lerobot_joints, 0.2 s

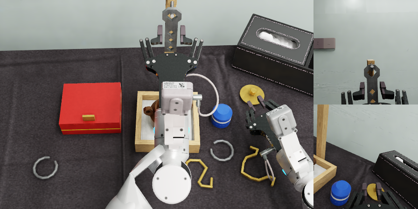R joints 12 34 -27 -81 18 -6 -1, 592 -210 96, 94 32 -13, 35 -88 31, 17. L joints -31 3 51 -86 -6 -3 49, 578 -10 337, 92 0 39, 0 -100 1, 32. Camera 89 13 838, 56 0 -83, 1 -100 0
{"right_j1.pos": 11.9, "right_j2.pos": 34.4, "right_j3.pos": -26.9, "right_j4.pos": -80.9, "right_j5.pos": 17.8, "right_j6.pos": -5.9, "right_j7.pos": -1.0, "right_grip.pos": 24, "left_j1.pos": -30.7, "left_j2.pos": 3.4, "left_j3.pos": 50.7, "left_j4.pos": -86.1, "left_j5.pos": -6.4, "left_j6.pos": -3.0, "left_j7.pos": 49.0, "left_grip.pos": 44}

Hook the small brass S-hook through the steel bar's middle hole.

{"right_j1.pos": 11.3, "right_j2.pos": 36.0, "right_j3.pos": -27.0, "right_j4.pos": -86.5, "right_j5.pos": 19.1, "right_j6.pos": 3.1, "right_j7.pos": -0.7, "right_grip.pos": 24, "left_j1.pos": -29.0, "left_j2.pos": 4.1, "left_j3.pos": 51.6, "left_j4.pos": -87.9, "left_j5.pos": -5.7, "left_j6.pos": -2.8, "left_j7.pos": 50.0, "left_grip.pos": 45}
